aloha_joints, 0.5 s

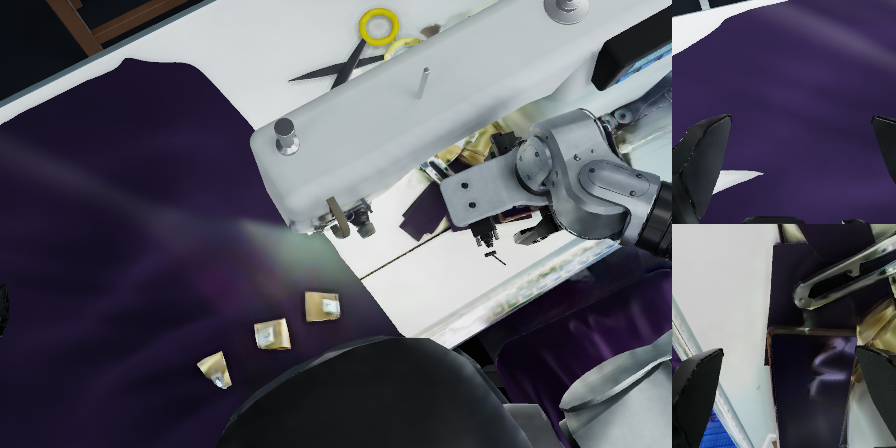R joints -17 -69 23 -25 -14 44 72, 192 -255 49, 3 2 -100, 98 -20 3, 79. L joints -29 46 20 7 -10 51 -49, 347 294 107, 74 -28 -61, -33 -94 4, 82. Camera 108 4 723, 21 -11 -97, -47 -88 0
[-0.507, 0.810, 0.347, 0.126, -0.170, 0.890, -0.862, 1.00, -0.295, -1.205, 0.404, -0.437, -0.253, 0.763, 1.259, 0.96]

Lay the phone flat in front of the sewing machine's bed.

[-0.507, 0.810, 0.347, 0.126, -0.170, 0.890, -0.862, 1.00, -0.367, -1.231, 0.474, -0.334, -0.325, 0.720, 1.268, 1.00]
